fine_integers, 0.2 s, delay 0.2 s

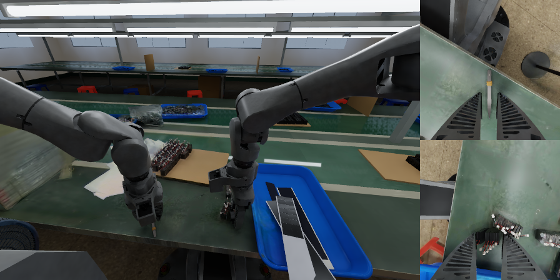R 131 -64 23, 0 0 -100, 100 9 0, 55. L 122 223 24, 16 7 -98, -41 91 0, 31. Base. Camera -240 25 550, 86 0 -51, 1 -100 0
13145,-6422,2325,21188,23183,-16,5482,12173,22346,2449,-6234,29054,558,3130,0,0,0

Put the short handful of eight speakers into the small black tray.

13376,-6230,2302,21145,23197,69,5403,12215,22329,2425,-6211,29068,554,3119,-23,3,0
